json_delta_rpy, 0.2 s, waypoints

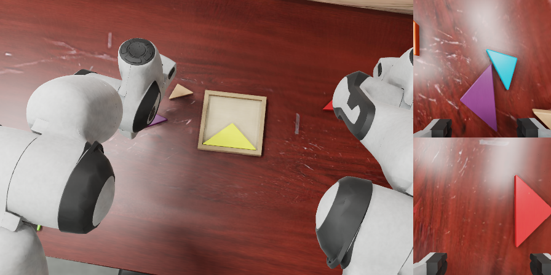R 610 -375 102, 0 1 -100, 99 17 0, 76. L 537 163 65, -2 1 -100, 95 -31 -3, 58. Camera 91 -64 1226, 33 6 -94, 19 -98 0

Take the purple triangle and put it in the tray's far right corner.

{"right": {"position": {"x": -0.4, "y": 0.5, "z": 0.2}, "rotation": {"roll": -0.4, "pitch": 0.0, "yaw": 0.0}}, "left": {"position": {"x": -5.5, "y": 12.1, "z": -7.7}, "rotation": {"roll": -0.9, "pitch": -1.2, "yaw": 3.4}, "grip": 0.75}}
